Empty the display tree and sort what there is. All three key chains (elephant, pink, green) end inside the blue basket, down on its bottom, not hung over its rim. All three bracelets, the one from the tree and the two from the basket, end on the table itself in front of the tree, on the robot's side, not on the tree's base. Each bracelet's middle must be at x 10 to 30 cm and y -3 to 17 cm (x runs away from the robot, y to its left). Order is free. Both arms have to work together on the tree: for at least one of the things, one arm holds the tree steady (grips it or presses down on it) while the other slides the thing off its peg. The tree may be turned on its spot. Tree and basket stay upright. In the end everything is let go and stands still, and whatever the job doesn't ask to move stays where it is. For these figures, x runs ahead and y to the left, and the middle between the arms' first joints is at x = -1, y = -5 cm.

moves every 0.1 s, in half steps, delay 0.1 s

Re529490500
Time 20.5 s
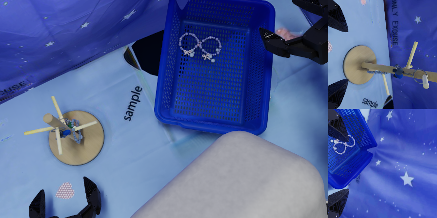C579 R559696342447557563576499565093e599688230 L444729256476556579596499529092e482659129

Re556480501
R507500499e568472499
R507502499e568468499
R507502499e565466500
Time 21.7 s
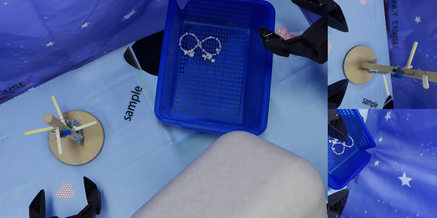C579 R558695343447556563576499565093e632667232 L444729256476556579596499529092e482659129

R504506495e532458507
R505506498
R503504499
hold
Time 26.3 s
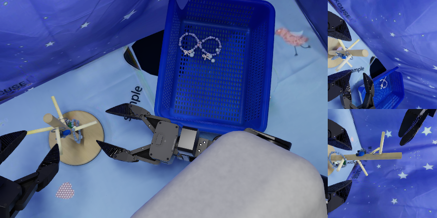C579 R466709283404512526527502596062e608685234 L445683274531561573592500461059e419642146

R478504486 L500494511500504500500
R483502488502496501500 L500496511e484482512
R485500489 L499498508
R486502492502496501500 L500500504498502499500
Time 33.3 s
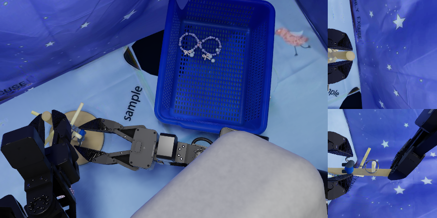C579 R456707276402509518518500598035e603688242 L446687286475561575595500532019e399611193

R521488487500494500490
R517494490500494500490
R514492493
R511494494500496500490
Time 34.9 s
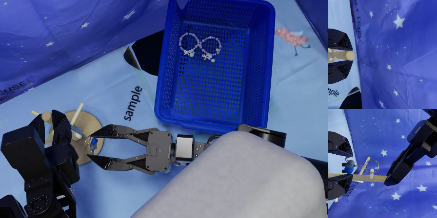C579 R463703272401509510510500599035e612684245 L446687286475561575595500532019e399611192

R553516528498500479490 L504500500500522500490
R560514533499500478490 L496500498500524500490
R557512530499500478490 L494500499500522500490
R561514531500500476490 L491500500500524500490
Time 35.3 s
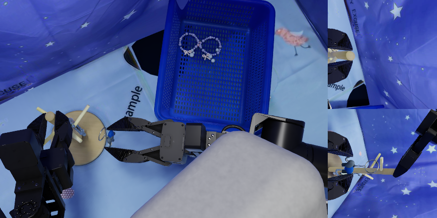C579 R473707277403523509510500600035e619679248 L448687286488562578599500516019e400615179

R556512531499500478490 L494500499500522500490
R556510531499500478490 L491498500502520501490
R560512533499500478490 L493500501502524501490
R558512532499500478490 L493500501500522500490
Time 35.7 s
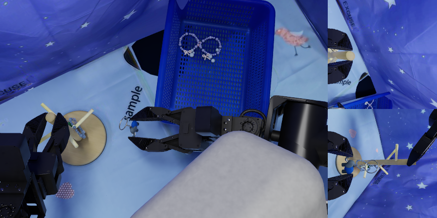C579 R485711283409540509510500600035e626672254 L449687285503561579600500496019e404628164

R558514532499500478490 L490498502500522500490
R560512533500500476490 L493500501500524500490
R557514534500500476490 L493500501500522500490
R554510535499500478490e512480518 L494500499500522500490
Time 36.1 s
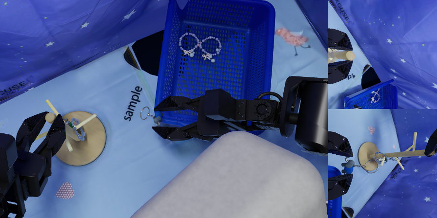C579 R498715288417556508510501600035e631666259 L449687285518561577597499477019e408633159

R558512537499500478490e511480520 L494500499499524502490
R554510535501502478490 L494500499501524503490
R556514536499502478490 L494500499502524501490
R558512537499500478490 L496500500500524500490
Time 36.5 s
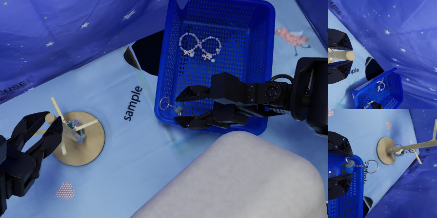C579 R510719294428569507510501600035e633662264 L449687285532561572591500459019e408633159

R556512538502500477490 L495500502500522500490
R556520536501500474490 L495500502499526502490
R554524535499500473490 L496502500499530502490
R542522529498500479490 L494504499501522503490
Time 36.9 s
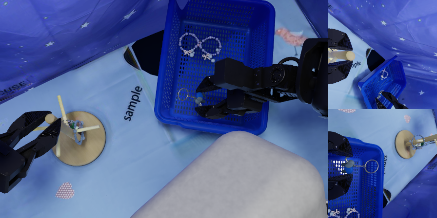C579 R522723301442581506510500600035e633659270 L450687284546561564581499442019e406629162

R533532523497500477490 L494504499500524500490
R539550521496500470490 L499502497500532500490
R518532519500500480490 L491504500499522502490
R509540515500500480490 L494506499499520502490
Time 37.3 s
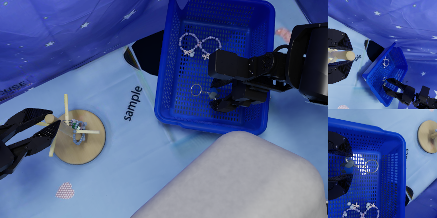C579 R531731305458591504510501600035e628660278 L450687284558561554568500427019e403623167

R508556512500500476490e448520543 L497504497499526502490
R502550510498500479490e452512540 L494506499499524502490
R499540506499500487490 L493506501499510502490
R496536505500500491490 L496506500
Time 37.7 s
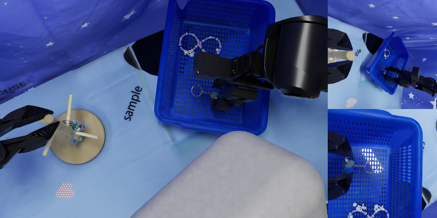C579 R533740307472596503510500599035e620663284 L450687283566561544556500417019e401616174

R497534501499498493490
R498526504
R497520503502500496490
R499518502
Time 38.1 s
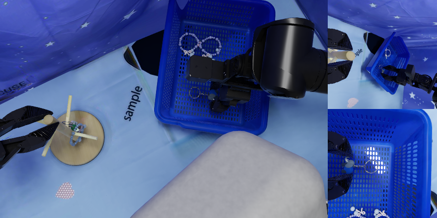C579 R532746307476597502510500600035e616664286 L450687283566561544556500417019e400615175

R497514503501500498490e491492516
R500514504e492488518
R502512505500500496490
R501512503
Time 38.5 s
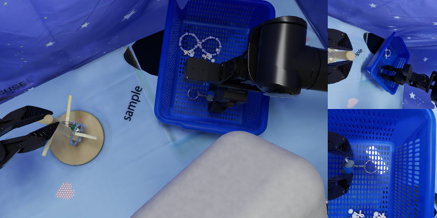C579 R532749307477597502510500600035e615664288 L450687283566561544556500417019e400615175

R497512501
R499508502
R499504502e496494509
Re496494509
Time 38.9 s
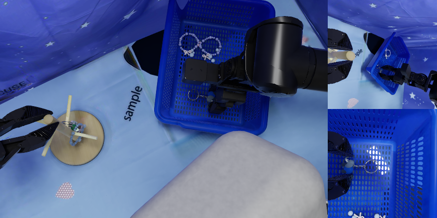C579 R532750307478598502510500600035e614664288 L450687283566561544556500417019e400615175

R503500503
hold
hold
hold
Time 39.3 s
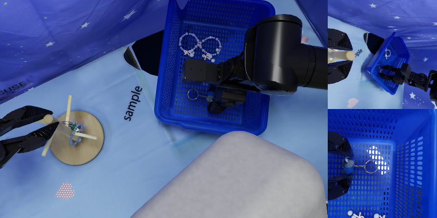C579 R532750307478598502510500600035e614663289 L450687283566561544556500417019e400615175

hold
R499502502501500498516
R500502500501500498516
R498500499500500500513
R500500500500500500506
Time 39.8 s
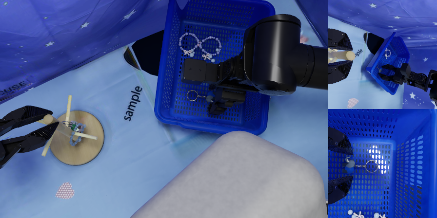C579 R532750308479598503510499600046e613663289 L450687283566561544556500417019e400615175

hold
hold
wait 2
R505464504499490502500
R510426511498480505500
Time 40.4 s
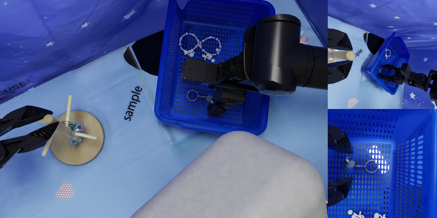C579 R532749307479598502508500600050e614662290 L450687283566561544556500417019e400615175

R514440543501472507495
R516474562503468508495
R528498571503470503491
R530508575501474503493
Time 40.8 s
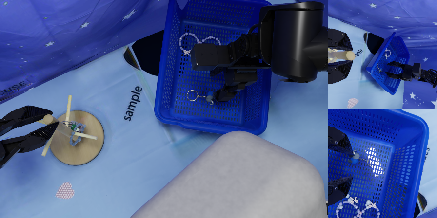C579 R533740315472596495487501599046e620648296 L450687283566561544556500417019e400615175

R520508553499484502495
R521508551500486500492
R514506552500480504493
R519508556501482503495
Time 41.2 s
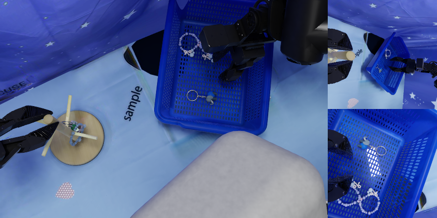C579 R536741326470595490472501596038e622643297 L450687283566561544556500417019e400615175

R516506533503492499500
R508504526502494501494
R505504524499490502494
R510506531500492500495
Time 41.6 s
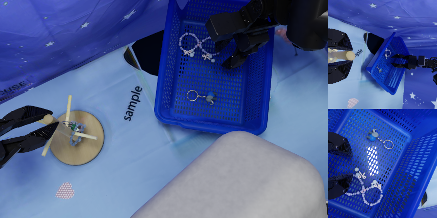C579 R538741332470595488464501593032e621642298 L450687283566561544556500417019e400615175

R507504523502492501500
R505502518502494501500
R504502515500494500500
R503502512
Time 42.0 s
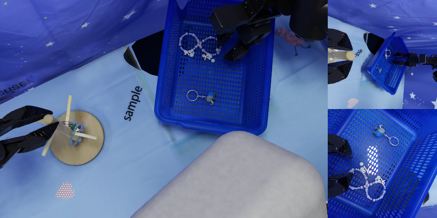C579 R540742336470594486460500591029e620643298 L450687283566561544556500417019e400615175

R505504513500496500500
R503504512500494500500
R505502513
R501500507
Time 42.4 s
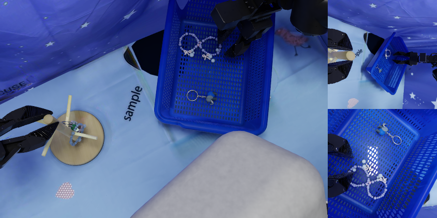C579 R540742339470594485457500590029e619643299 L450687283566561544556500417019e400615175

hold
hold
hold
hold
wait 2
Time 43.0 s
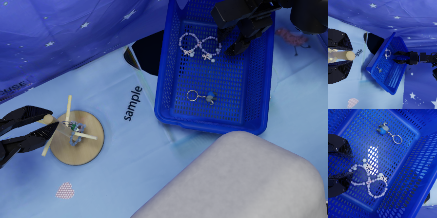C579 R540742339470594485456500590029e619644299 L450687283566561544556500417019e400615175

R487528494499498502500
R474554491
R480546487
R491526491
R496518500
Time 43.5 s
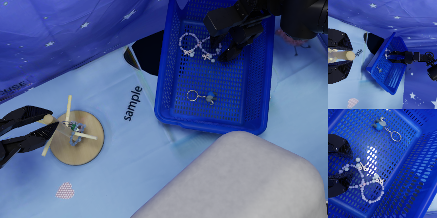C579 R536749338469594484455500590029e615647300 L450687283566561544556500417019e400615175

R496514498502500501471
R499506497500500500471
R501504498500500500480
hold
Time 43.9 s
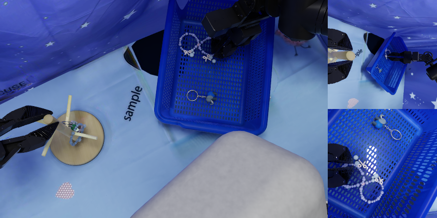C579 R536751338469594484455500589005e614648300 L450687283566561544556500417019e400615175

hold
hold
R507462503499502502496
R513422506498502505496
R512394512497500512496
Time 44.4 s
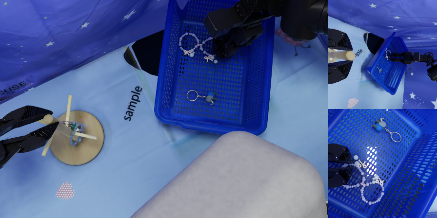C579 R537747337469594484456501590005e616646300 L450687283566561544556500417019e400615175

R510392513495500515496
R512396512493500516496
R511396514492500518496
R506436511497502512496
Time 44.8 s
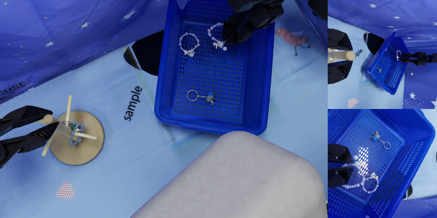C579 R540727339459589479455501589005e624638297 L450687283566561544556500417019e400615175

R501476507
R495494496
R496496498
R498496499
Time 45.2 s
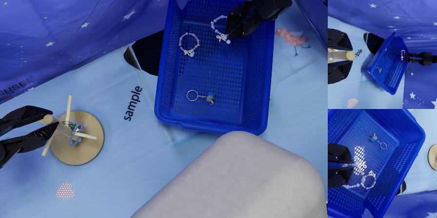C579 R541722340457588479456500590005e626635296 L450687283566561544556500417019e400615175

R498496499
R498496499
R498496499
R498496499
R498496499
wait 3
R481498479
R463498455501500498497
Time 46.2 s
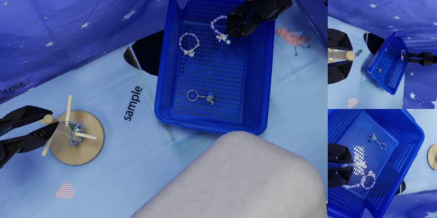C579 R540721339456588479456500590005e626635296 L450687283566561544556500417019e400615175

R451498437
R467498457
R467500455501496498497
R464502449
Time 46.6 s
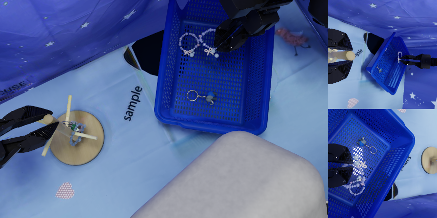C579 R533721330457588480457500590005e626635296 L450687283566561544556500417019e400615175

R450500436
R468500458
R467500455498498499497
R464502449
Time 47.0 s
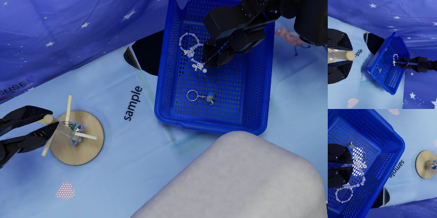C579 R526721321458589480456499590005e624637297 L450687283566561544556500417019e400615175

R449498433501496498497
R468500458
R465498456e481526505
R462500453e473534506
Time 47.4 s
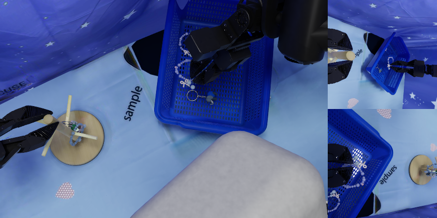C579 R519721312460590480456500590005e620641299 L450687283566561544556500417019e400615175

R447496437500498500497
R467498461
R466496459
R462500453501500498497
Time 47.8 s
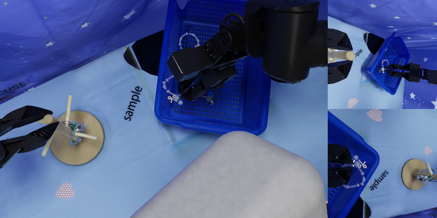C579 R512721303461590481456500590005e614647301 L450687283566561544556500417019e400615175

R449496433
R465496456
R467498457500498500497
R460500452
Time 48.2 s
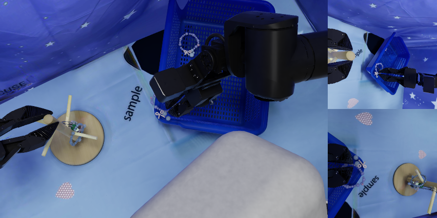C579 R504721294462591482456500590005e606652302 L450687283566561544556500417019e400615175

R449496432500496500497
R468496458
R467496457
R463500451501500498497
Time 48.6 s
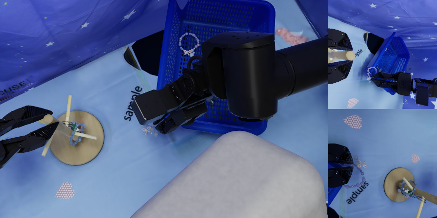C579 R497721284463591482456499590005e595659302 L450687283566561544556500417019e400615175

R449496433
R465496456
R469498462501500498497e444476523
R460498458e424468528
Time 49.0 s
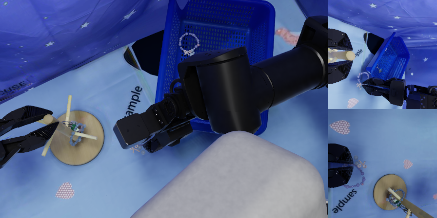C579 R490721274464591482455500589005e583663302 L450687283566561544556500417019e400615175

R448494444e409474519
R462494461e434482510
R468502464502500496497
R460508456
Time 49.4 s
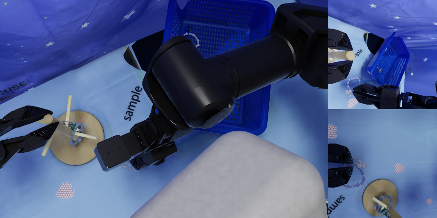C579 R483721266464592483456499590005e570660304 L450687283566561544556500417019e400615175

R452508435
R473508462e456490496
R476524465500498496497e461486498
R469540471504500495497
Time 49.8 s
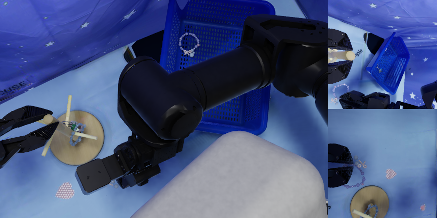C579 R475722256465592483456500590005e559661301 L450687283566561544556500417019e400615175

R465546456
R480530471e469488497
R488542482500498496497e478480506
R488562497504498495497
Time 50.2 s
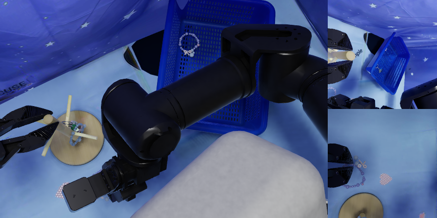C579 R470729249467593483456501590005e552661299 L450687283566561544556500417019e400615175

R487570490
R494548489
R498540495e487490501
R495538498501500498497e486488502
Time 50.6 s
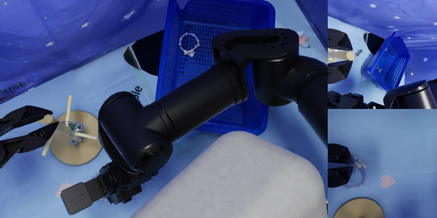C579 R467740247468593484456500590005e549661297 L450687283566561544556500417019e400615175

R500538504
R497530501
R497524501
R499520497
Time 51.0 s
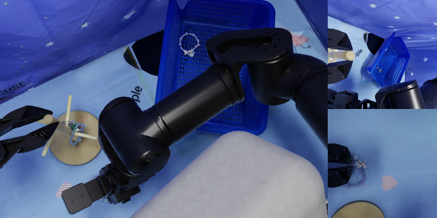C579 R467747248469594484456500590005e548660297 L450687283566561544556500417019e400615175

R497516497
R498516499
R498514499
R498514499
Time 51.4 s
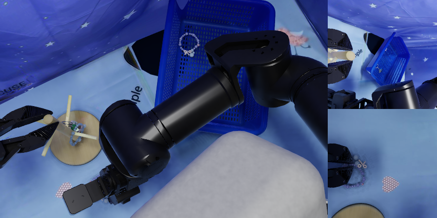C579 R466749247469594484456500590005e547661297 L450687283566561544556500417019e400615175

R496512498
R498510499
R498506499
hold
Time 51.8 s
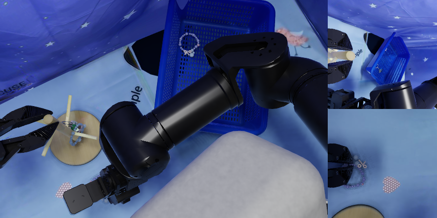C579 R466751247469594484456500590005e547661296 L450687283566561544556500417019e400615175

hold
hold
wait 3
R500500500501500498519 L500500500500500500527
R500500500501500498519 L500500500500500500527
